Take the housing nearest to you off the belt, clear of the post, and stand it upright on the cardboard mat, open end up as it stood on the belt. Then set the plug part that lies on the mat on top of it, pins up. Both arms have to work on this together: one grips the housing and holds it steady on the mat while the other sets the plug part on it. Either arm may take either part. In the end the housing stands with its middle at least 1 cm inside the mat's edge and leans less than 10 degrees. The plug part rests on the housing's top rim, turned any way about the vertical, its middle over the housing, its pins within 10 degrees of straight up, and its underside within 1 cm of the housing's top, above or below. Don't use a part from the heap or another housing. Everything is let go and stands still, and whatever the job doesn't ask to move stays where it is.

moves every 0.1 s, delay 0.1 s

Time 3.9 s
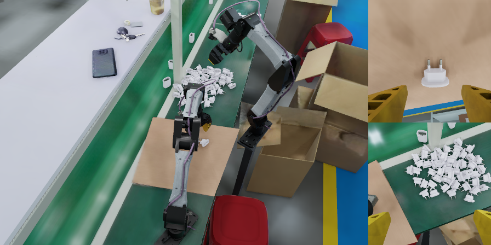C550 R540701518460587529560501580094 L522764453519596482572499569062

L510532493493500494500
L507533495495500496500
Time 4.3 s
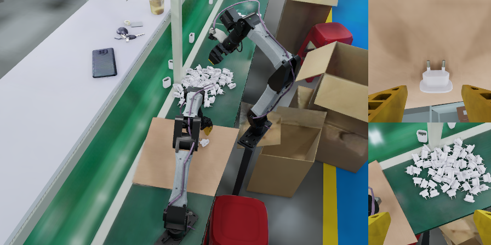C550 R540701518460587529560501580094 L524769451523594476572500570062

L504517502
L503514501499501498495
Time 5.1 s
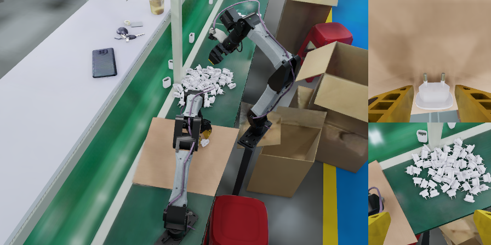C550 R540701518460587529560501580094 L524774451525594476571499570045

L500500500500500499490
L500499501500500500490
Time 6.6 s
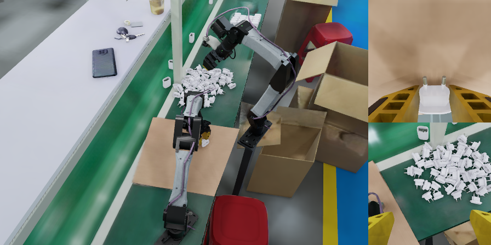C550 R532711517464588532564498577084 L524774449525594475573499568031

R436536528520537512490 L471462511537515502500
R434538532521540513490 L467466518542517502500
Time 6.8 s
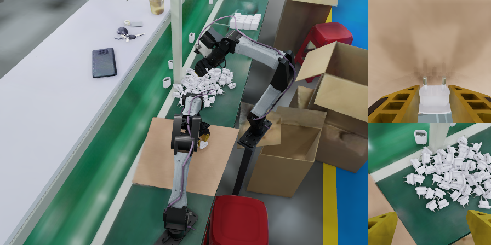C550 R523719517468585542572494569076 L521770445524595482578493563031

R434538532522541514490 L466471523544518503500
R436536532522541514491 L467474524545518504500
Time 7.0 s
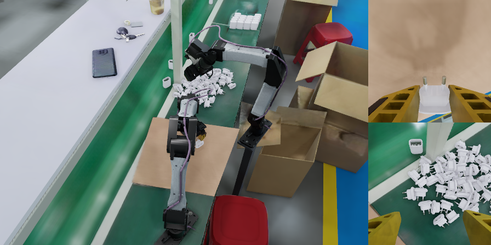C550 R512728519474581553582490556069 L516766444524597496582482554031

R438535532523541515494 L467473524546519504500
R444526533523538515500 L468469526546519504500
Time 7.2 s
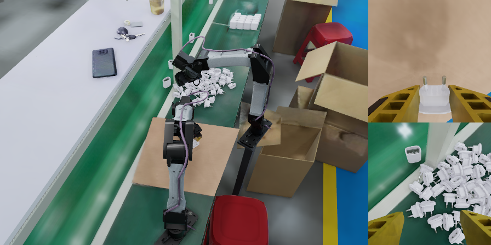C550 R502739522483576563590486541062 L511765443524597511586474544031

R450519532522535515500 L468465527547520504500
R460514533521532513500 L475465528543518504500
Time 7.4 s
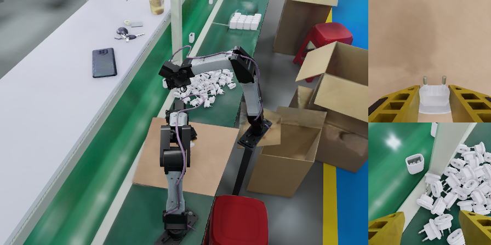C550 R491747526491569571596487524061 L506764443524594525589469532031

R467515534519530511500 L482466525537516503500
R478517533517527506500 L492470524528512502500
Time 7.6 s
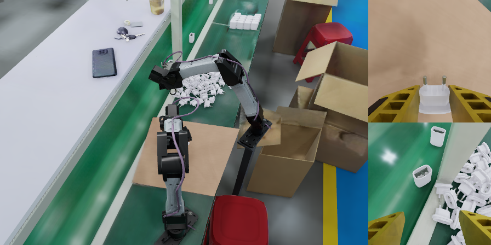C550 R482750532497563578599494509061 L501762444525589538592465520031

R486518531515524503500 L498474521520508501500
R494515527512520500500 L500477518515505501500
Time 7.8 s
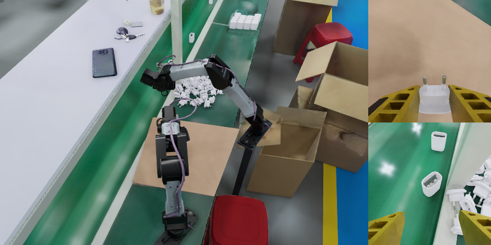C550 R475754536503558582600499497061 L500761445527585545593465512031

R500512524511517498500 L500479514511503501500
R507507519509514496500 L500481511509502500500
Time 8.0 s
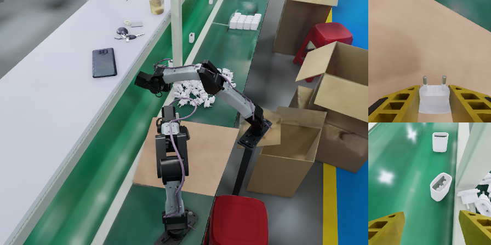C550 R471757540508554584599503488061 L500760447528583548593464508031

R511505514507511494500 L499482510509501500500
R514503508505507493500 L499483509508500500500
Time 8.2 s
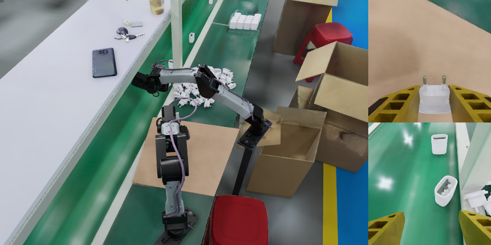C550 R469759543512552584598506482061 L500759448528583549593464507031

R515501504504505492500 L499487507506500500500
R514500503504503492500 L499495503
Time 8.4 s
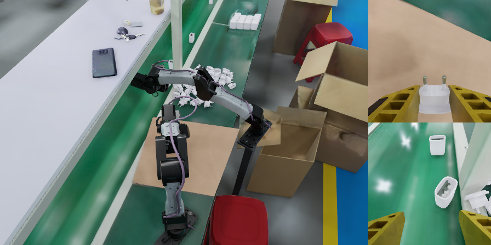C550 R470759543514551585598506480061 L500756449528580553593464505031

R512500504504503493500
R510501504504503494500 L499502499
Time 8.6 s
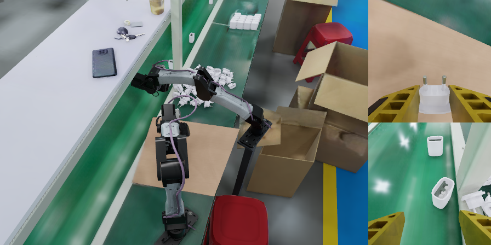C550 R470759543515551585598505479061 L500755450528579555593464504031

R510501504503502494500 L499502499
R508502503503502495500 L500502499
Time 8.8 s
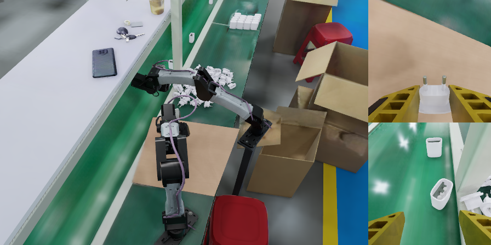C550 R471759543517550585598504478061 L500755450528579555593464504031

R506502503502501496500 L500502499
R504502501501501497500 L500502499
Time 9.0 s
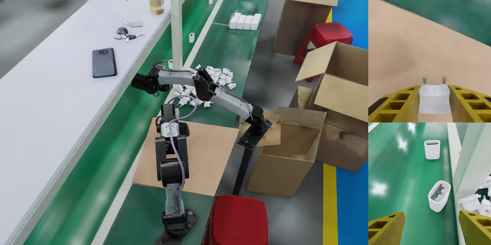C550 R472758544519548586597502478061 L500755450528579555593464504031

R502503500 L500502499
L500502499
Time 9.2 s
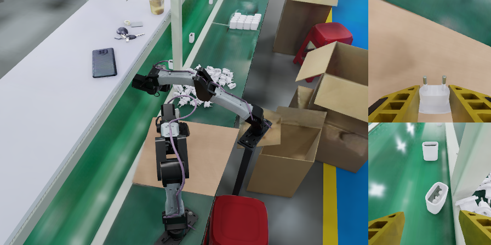C550 R473759544520547586597500477061 L500755450528579555593464504031

L500502499
R498497500 L500502499
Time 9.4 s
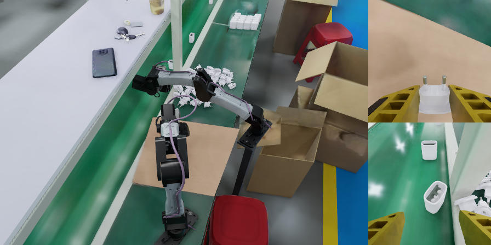C550 R473760544521547586597499477061 L500755450528579555593464504031

R498498500 L500502499
R498498500 L500502499
L500502499
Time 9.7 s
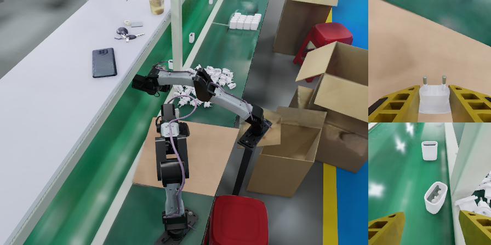C550 R473759544520547586597500477061 L500755450528579555593464504031

L500502499
L500502499
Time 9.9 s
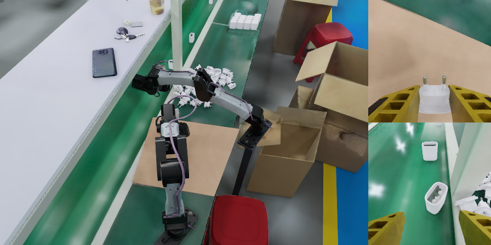C550 R473759544520547586597500477061 L500755450528579554593464504031

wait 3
R496499503500499503500
R491496507501498506500
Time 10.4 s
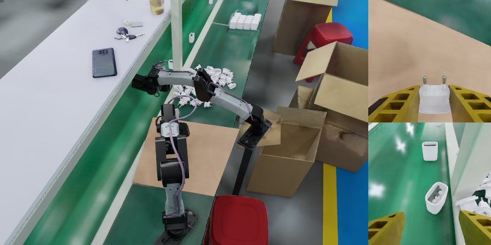C550 R473759544520547586597501477061 L500755450528579554593464504031

R494499511501497506500
R498499514501497505500
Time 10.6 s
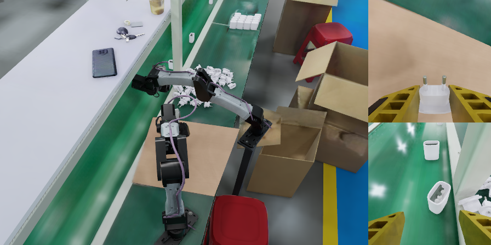C550 R472761545519547586597502477061 L500755450528579554593464504031

R502496515501498505500
R499488516502498508500
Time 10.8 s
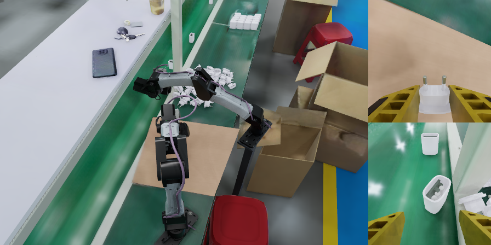C550 R474767546521547586597498478061 L500755450528579554593464504031

R497487514502498508500
R496491511501498507500
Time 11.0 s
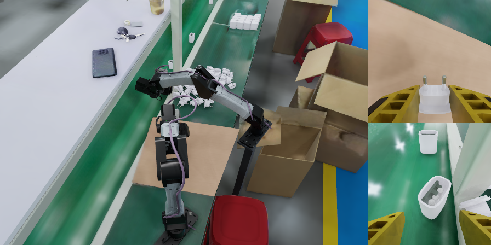C550 R476769549521547586597498478061 L500755450528579554593464504031

R496495509500499506495
R498498507500499505495
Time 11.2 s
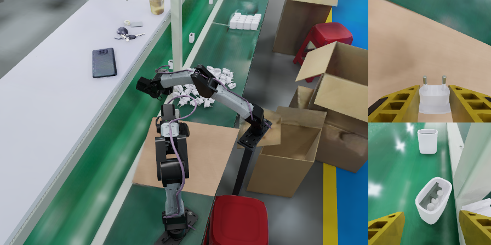C550 R476770550520546586597499478060 L500755450528579554593464504031

R501500506499499503492
R503503504498499501495
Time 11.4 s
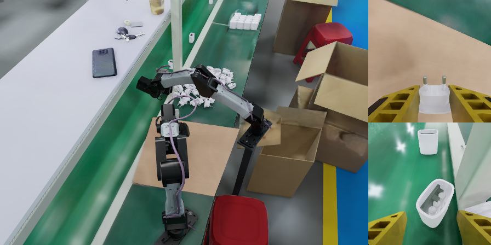C550 R476771551520546586597500477055 L500755450528579554593464504031

R501498503
R499495502
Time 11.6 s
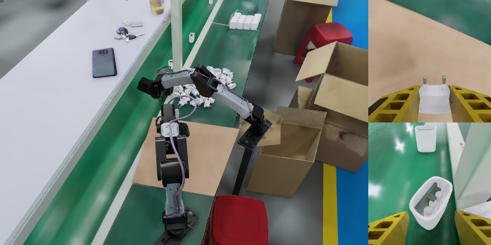C550 R477773552521546586597499477052 L500755449528579554593464504031

R499495501
R499495500
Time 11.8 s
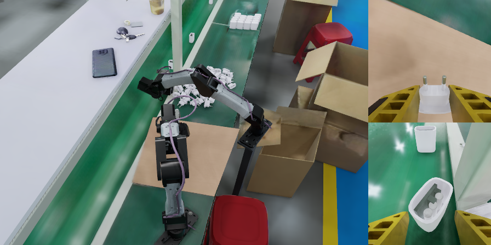C550 R477773552521546586597499477052 L500755449528579554593464504031

R498493500
R498492500
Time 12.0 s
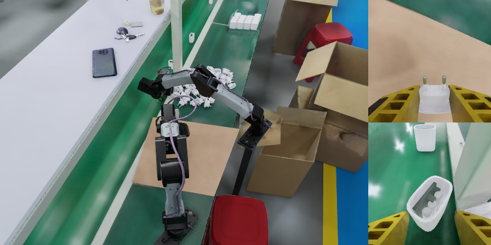C550 R477774552521546586597498477052 L500755449528579554593464504031

R498492500499499502500
R498490501
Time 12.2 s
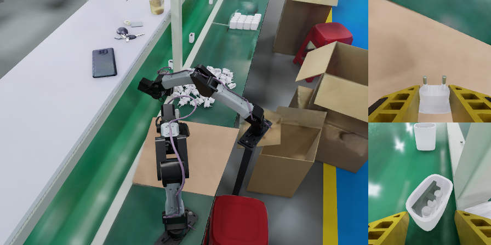C550 R478774552521547586597498477052 L500755449528579554593464504031

R497488501
R497488501
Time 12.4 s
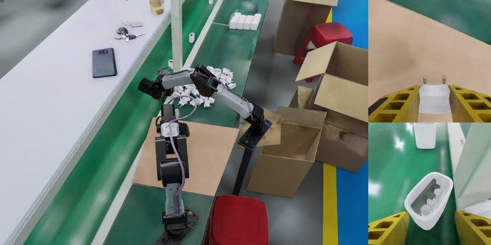C550 R478775552521547586597498478052 L500755449528579554593464504031

R498490501
R498494500
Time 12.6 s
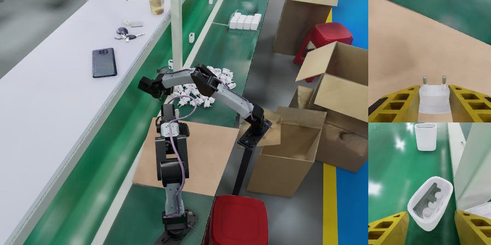C550 R477773552520547586598499478052 L500755449528579554593464504031

hold
hold
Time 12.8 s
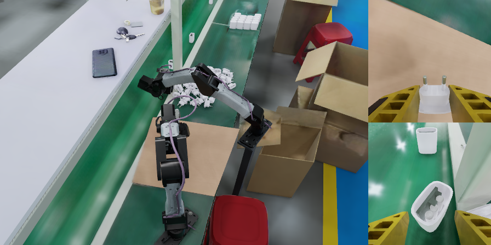C550 R477771553519547586598500478052 L500755449528579554593464504031

hold
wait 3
R500502500
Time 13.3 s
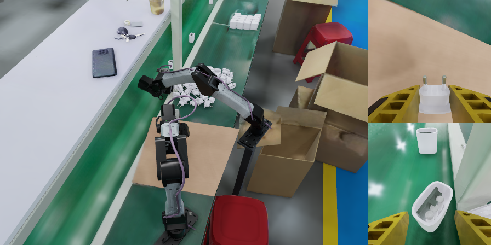C550 R477771553519547586598500478052 L500755449528579554593464504031

R500503500
R500503500
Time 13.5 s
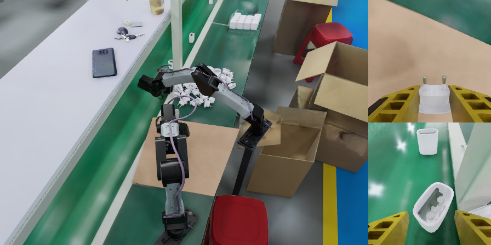C550 R477771553519547586598501478052 L500755449528579554593464504031

R500503500
R500503500499500500495
R501504499499500499495
